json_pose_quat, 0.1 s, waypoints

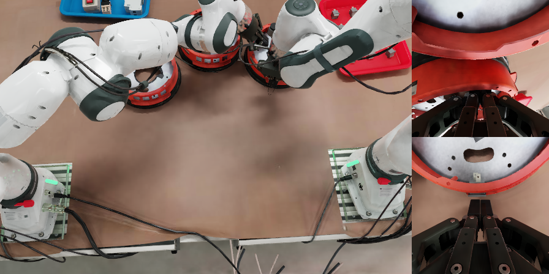R 298 -246 64, 0 0 -100, -36 -93 0, 0. L 470 -240 50, 13 -55 -83, 96 -13 24, 0. Camera -249 8 1085, 34 -2 -94, -7 -100 0
{"right": {"position": [0.298, -0.246, 0.064], "rotation": [0.000, -0.983, 0.184, 0.000], "gripper": 0.000}, "left": {"position": [0.470, -0.240, 0.050], "rotation": [0.264, 0.741, 0.603, -0.128], "gripper": 0.000}}

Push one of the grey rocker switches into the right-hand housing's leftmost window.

{"right": {"position": [0.312, -0.247, 0.063], "rotation": [0.002, -0.984, 0.179, 0.000]}, "left": {"position": [0.461, -0.226, 0.026], "rotation": [0.241, 0.748, 0.605, -0.127]}}
